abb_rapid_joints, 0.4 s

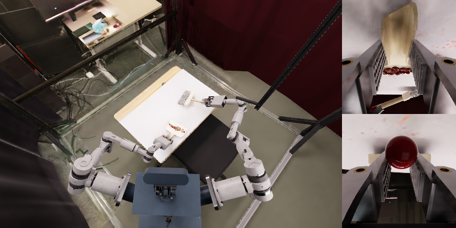R joints -50 89 145 -40 38 82 80, 697 -253 85, 36 71 -61, -89 45 0, 21. L joints 34 91 -2 -99 -10 76 90, 393 19 26, 55 -31 -78, 50 87 0, 25. Camera -102 -26 1373, 46 3 -89, 3 -100 -1
T_ROB_R: MoveAbsJ [-50.0,88.6,144.9,-39.6,38.1,82.2,80.4], vmax, fine, tool0;
T_ROB_R: g_MoveTo 21.1;
T_ROB_L: MoveAbsJ [34.2,90.9,-2.0,-98.9,-10.0,76.3,90.3], vmax, fine, tool0;
T_ROB_L: g_MoveTo 25.2;

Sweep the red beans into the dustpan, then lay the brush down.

T_ROB_R: MoveAbsJ [-50.3,87.5,144.7,-34.8,38.1,79.2,77.8], vmax, fine, tool0;
T_ROB_R: g_MoveTo 0.0;
T_ROB_L: g_MoveTo 0.0;
